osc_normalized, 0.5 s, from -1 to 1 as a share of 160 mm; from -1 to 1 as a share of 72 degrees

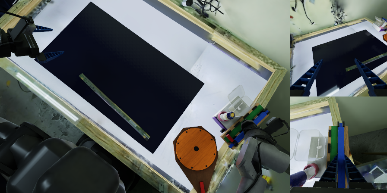R 583 -459 83, 53 -11 -84, -22 -98 -1, 18. L 339 404 261, 75 -33 -57, -41 -91 -1, 101. Camera 249 -66 927, 18 9 -98, 60 -80 4

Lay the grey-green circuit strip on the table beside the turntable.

[0.001, 0.000, 0.001, 0.002, 0.001, 0.000, 0.28, 0.000, 0.000, 0.000, 0.000, 0.000, 0.000, -1.00]
